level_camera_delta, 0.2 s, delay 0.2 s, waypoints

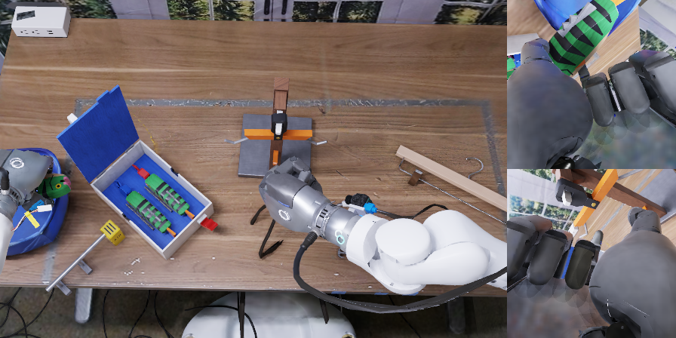R 70 873 377, 15 41 90, 97 13 -22, 44, tips -76 -135 228, -74 -188 229, -35 -148 128, -15 -150 123, 1 -156 118. L -411 1004 401, -21 97 11, -18 -15 97, 47, tips -61 142 222, -62 201 222, -27 155 120, -5 155 118, 13 161 109. Camera 1195, 0 92 40, 100 0 0

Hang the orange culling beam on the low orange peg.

R485472508510487490502t500499500i500500500 L442498515500499501453i500500500r500500500
